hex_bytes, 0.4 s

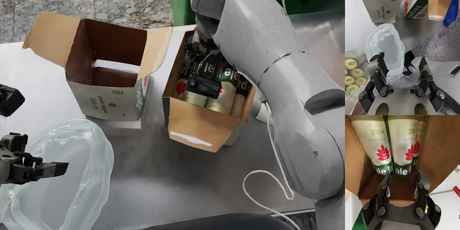R 78 724 403, -4 100 2, -95 -4 30, 61. L -223 581 137, 45 84 29, 86 -34 -37, 87. Camera 912, 0 94 35, 100 0 0

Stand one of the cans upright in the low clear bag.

80380699D7C98017FA7F58008008008008008004A5
